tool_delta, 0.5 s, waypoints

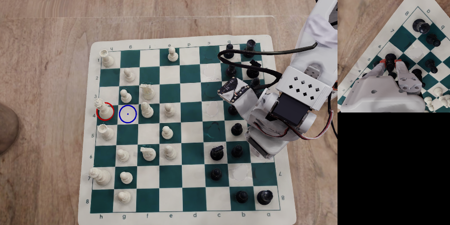R 95 516 131, -1 100 2, -76 1 -65, 15. Camera 558, -9 93 35, 100 10 0

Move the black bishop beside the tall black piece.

R503496510498501499514
